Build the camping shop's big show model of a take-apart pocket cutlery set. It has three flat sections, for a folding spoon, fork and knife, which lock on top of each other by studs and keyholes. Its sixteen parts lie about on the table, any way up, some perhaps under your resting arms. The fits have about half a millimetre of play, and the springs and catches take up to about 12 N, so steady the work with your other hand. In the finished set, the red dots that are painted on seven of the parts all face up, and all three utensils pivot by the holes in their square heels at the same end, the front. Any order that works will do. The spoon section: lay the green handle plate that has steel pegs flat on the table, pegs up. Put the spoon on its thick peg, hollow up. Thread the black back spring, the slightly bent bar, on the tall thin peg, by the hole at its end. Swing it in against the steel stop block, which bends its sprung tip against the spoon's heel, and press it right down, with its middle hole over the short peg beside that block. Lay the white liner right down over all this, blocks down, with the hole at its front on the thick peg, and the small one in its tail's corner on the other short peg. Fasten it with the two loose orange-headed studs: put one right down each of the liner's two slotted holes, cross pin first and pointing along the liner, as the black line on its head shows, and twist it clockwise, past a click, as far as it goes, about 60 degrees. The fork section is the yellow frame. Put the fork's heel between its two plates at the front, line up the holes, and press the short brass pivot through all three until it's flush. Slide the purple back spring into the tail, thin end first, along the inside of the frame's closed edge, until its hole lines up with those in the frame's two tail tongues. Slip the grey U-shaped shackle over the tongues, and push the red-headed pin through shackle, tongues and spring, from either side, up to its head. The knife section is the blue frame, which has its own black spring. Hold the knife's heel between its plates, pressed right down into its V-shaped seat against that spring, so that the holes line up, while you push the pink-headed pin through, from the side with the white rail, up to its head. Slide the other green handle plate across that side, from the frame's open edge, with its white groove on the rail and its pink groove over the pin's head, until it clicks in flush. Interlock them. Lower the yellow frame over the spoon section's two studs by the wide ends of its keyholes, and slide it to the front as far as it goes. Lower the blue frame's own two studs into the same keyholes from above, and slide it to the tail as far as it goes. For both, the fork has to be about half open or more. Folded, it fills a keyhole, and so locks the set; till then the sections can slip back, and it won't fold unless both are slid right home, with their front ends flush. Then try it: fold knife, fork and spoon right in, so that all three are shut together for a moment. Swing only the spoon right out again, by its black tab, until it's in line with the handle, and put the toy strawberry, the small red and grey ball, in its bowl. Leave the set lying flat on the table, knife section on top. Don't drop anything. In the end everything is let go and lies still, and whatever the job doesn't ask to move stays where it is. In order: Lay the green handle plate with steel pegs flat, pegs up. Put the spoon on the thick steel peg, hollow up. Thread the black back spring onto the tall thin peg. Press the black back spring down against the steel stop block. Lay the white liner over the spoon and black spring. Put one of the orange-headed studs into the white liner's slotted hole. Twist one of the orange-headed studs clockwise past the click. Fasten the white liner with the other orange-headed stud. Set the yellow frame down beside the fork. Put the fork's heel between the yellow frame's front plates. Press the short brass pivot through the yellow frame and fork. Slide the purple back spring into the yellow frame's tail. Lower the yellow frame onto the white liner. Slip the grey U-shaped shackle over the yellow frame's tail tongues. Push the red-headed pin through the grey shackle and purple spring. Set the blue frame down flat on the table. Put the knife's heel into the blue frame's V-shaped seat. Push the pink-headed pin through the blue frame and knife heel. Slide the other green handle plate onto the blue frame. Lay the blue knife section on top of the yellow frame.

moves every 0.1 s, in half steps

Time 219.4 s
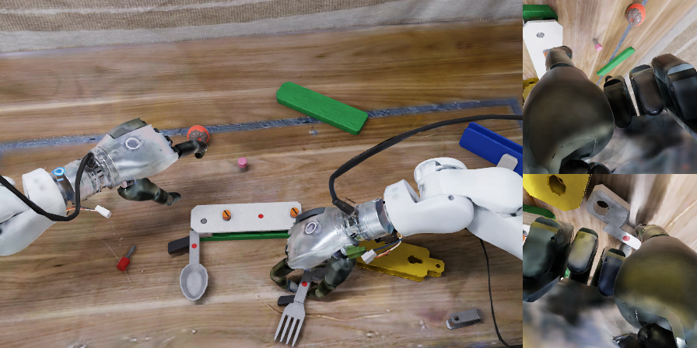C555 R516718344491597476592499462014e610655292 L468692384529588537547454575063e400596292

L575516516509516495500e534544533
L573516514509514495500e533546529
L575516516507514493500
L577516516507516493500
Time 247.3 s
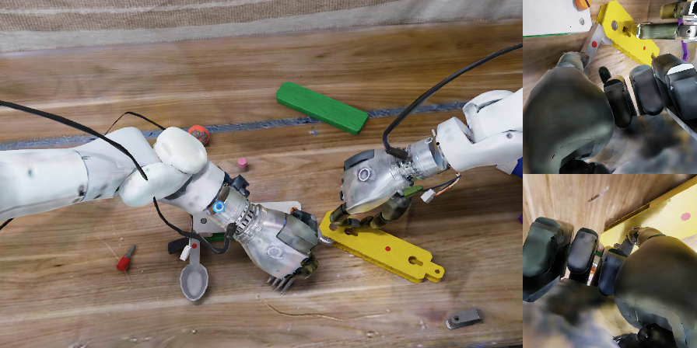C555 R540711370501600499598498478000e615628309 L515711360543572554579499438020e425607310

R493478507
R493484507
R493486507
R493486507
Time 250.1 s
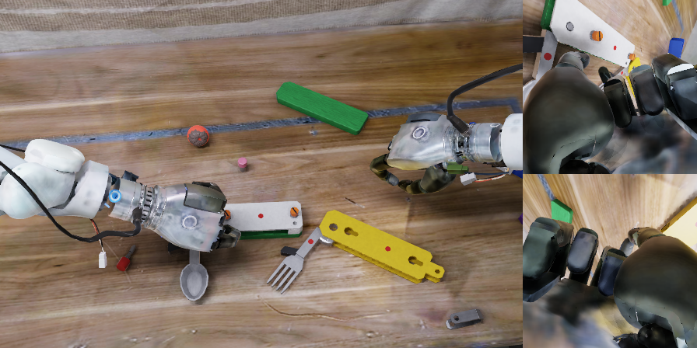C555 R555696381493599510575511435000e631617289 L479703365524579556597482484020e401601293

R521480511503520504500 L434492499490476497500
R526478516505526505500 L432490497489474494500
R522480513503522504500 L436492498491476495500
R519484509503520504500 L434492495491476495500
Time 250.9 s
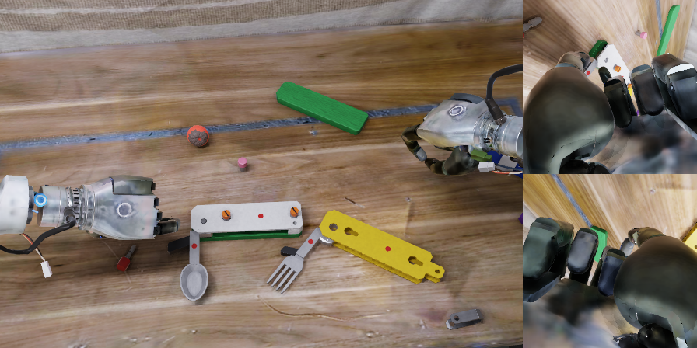C555 R565688388491598517548519415000e634615278 L455700364511585551595476520020e391599279

R524478515505522505500e506522471 L435498487491476495500e476504452
R509486507502510502500e503536480 L438498484491476495500
R498494500 L433498485489472494500
R498494502 L440500484491476495500
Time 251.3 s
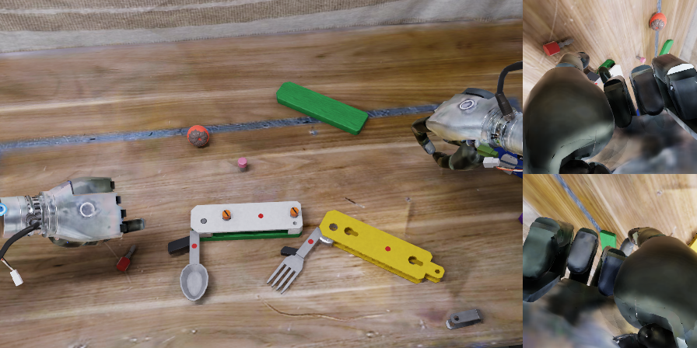C555 R567686389492598519542521412000e634619275 L442699362505588547589474538020e387599270

Re497540490 L440498484491476495500
Re496552487 L434498483489474494500
L439498486491476495500
R499494504 L435498487493476495500
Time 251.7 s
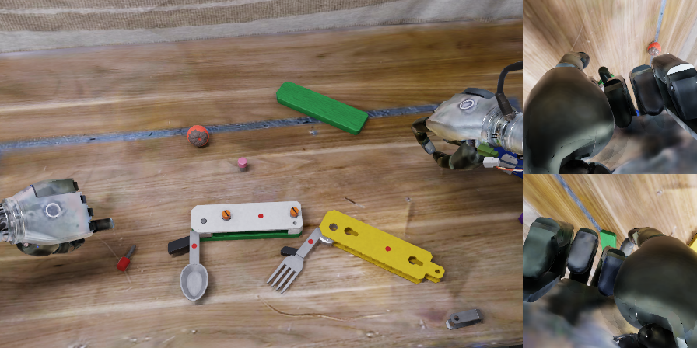C555 R567686389491598519542521412000e634625273 L431699360502591541580474554020e385599263

Re493540491 L429498485491472495500
Re489552489 L435500485490476497500
L435500485490476497500
R501492504 L431500485491472495500
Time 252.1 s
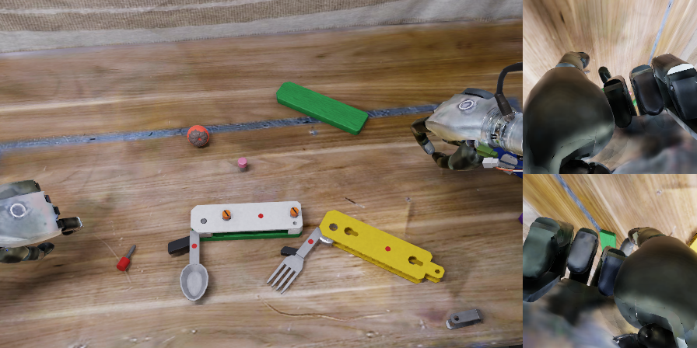C555 R567686389491598519542521412000e633632273 L419699357498594535569476569020e384598257

Re493524495 L435500485491476495500
Re493530495 L438502480491476495500
L432502479491472495500
R501496504 L436504477490476497500
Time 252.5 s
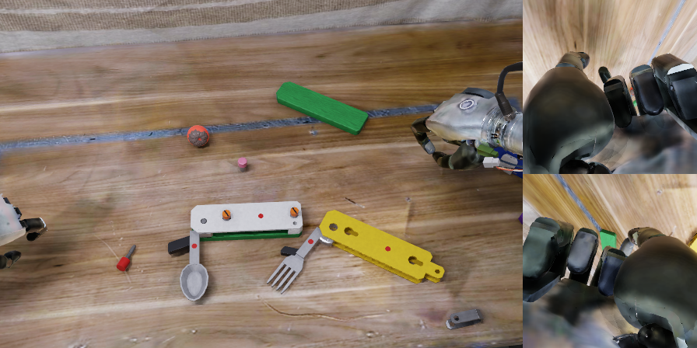C555 R567686389491598519542521412000e632635272 L406699354496596528554478581020e383597252

L437506476490476497500
L435502475491474495500
Re495518495 L439504476491476495500
Re495518495 L439504476491476495500
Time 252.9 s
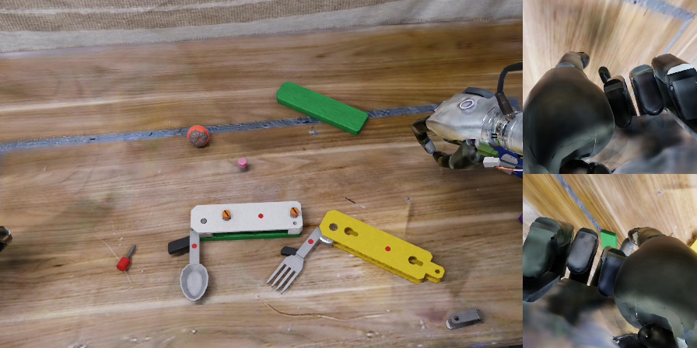C555 R567686389492598519542521412000e631636272 L396700350495597522541482589020e383594250

L435506473491474495500
R502496502 L439508472490476497500
L441508470490476497500
L440510468491476495500
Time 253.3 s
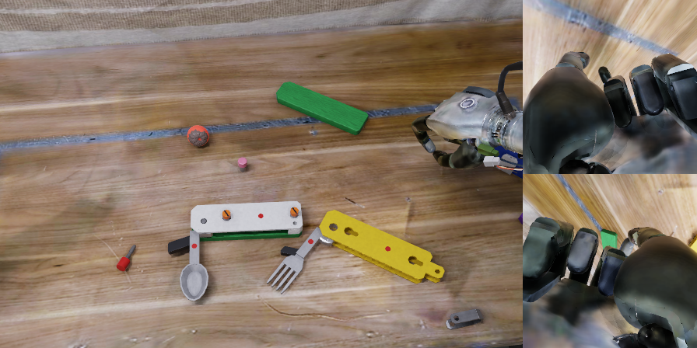C555 R567686389491598519542521412000e631637272 L383702344496599514522487597020e383592248

L442512468490478497500
L440514464490476497500
L442512464491476495500
L444514464491478495500
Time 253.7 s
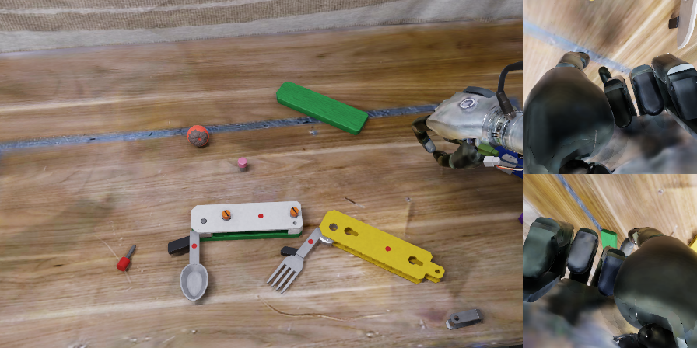C555 R567686389491598519542521412000e631637272 L371704338497600507506493600020e384592247

L467508477494486497500
L473510478494488497500
L477510477494488497500
L473512476494488499500
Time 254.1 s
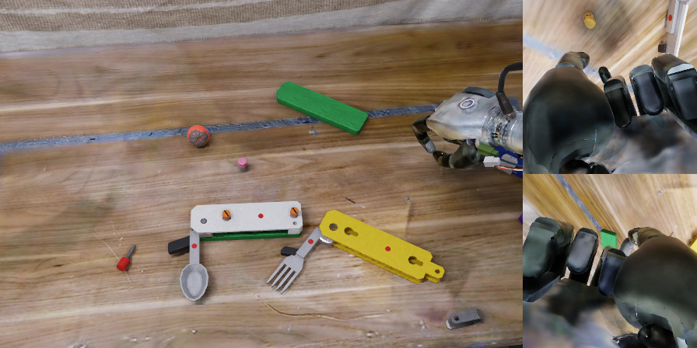C555 R567686389491598519542521412000e631637272 L365705335499600503497497600020e384592246

L480510481496490499500
L484508484498492500500
L488508484498492500500
L490508485498492500500
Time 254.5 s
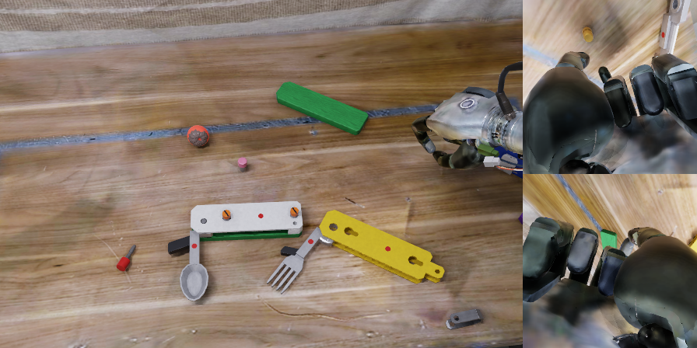C555 R567686389491598519542521412000e631637272 L361706333500600502492498600020e384593246

L490508485496492499500
L490506485496494499500
L494504487
L497504492
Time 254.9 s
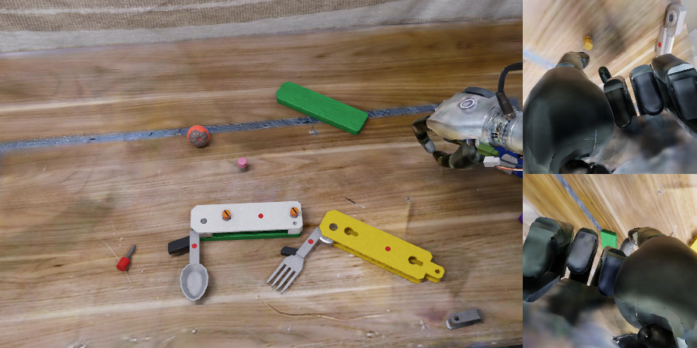C555 R567686389491598519542521412000e631637272 L359706331500600500489500599020e384593246

L501504494
L503504496
L503502496
L504502497
L504502497
L504502497
L504502497
L504502497
L503502496
L503502496
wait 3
L502520500
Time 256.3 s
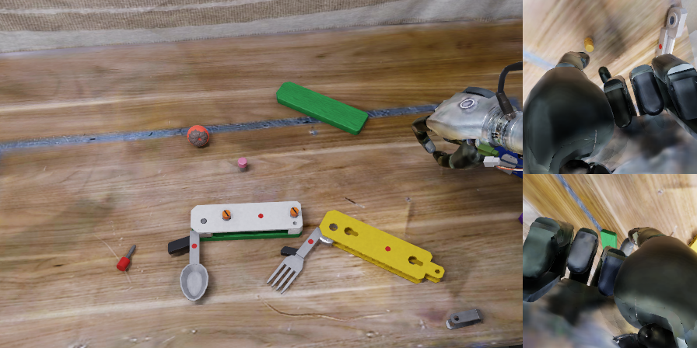C555 R567686389491598519542521412000e631637272 L359707331501600500489500599020e384593247

L502538500
L505552495498498500500
L505556493e501526520
L501538490e499522504
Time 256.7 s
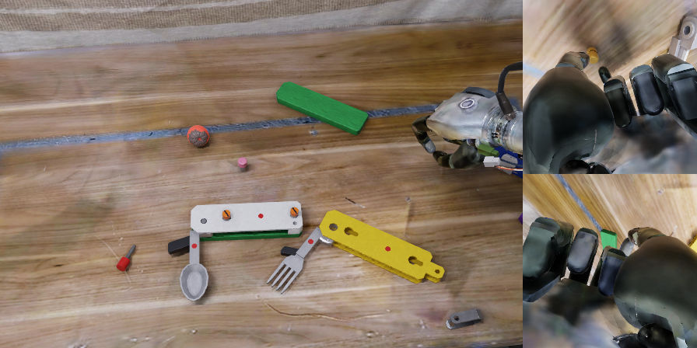C555 R567686389491598519542521412000e631637272 L360714331501600500487500599020e384596251

L501524496
L496520499
L498512502500500502479
L498506500500500502479
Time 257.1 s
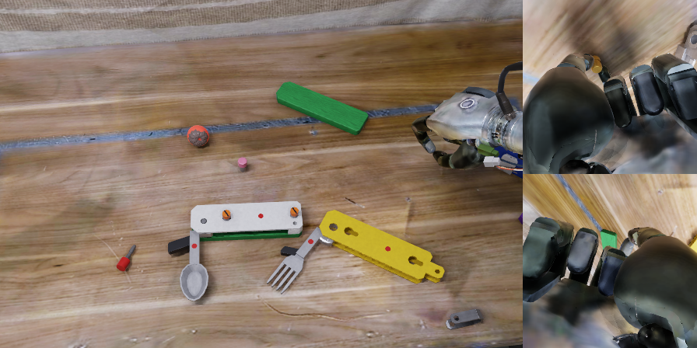C555 R567686389491598519542521412000e631637272 L360718330501600500487500599011e384598253

L500500502500500502492
L500500502500500500492
L500500502500500500492
L500472500
